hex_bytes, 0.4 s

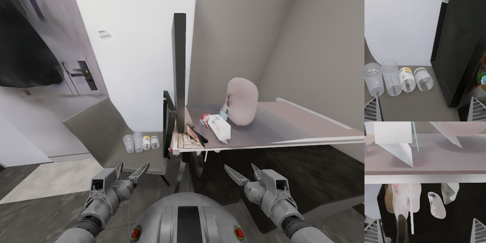R 277 457 295, -2 39 92, 100 -1 3, 119. L -228 441 297, 1 36 93, 100 -3 0, 119. Base. Camera 648, 0 55 84, 100 0 0

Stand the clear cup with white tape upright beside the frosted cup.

80080080080080080001F80080080080080080002D8E47907E9
